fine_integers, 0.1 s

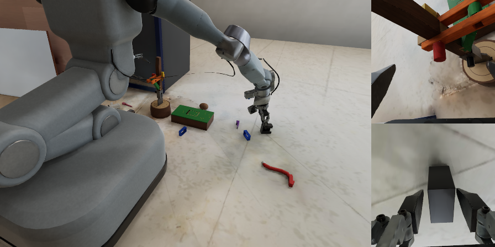R 460 -641 50, 10 -23 -97, 92 40 0, 42. L 394 74 288, 40 -73 -55, -74 10 -67, 101. Camera -670 -640 755, 76 33 -56, 40 -92 0
46021,-64092,5027,15962,24482,-2042,4152,39440,7390,28837,14692,-22755,14510,10120

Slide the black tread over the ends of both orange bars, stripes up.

46120,-64240,5115,15940,24476,-2023,0,39426,7377,28833,14703,-22755,14515,10140
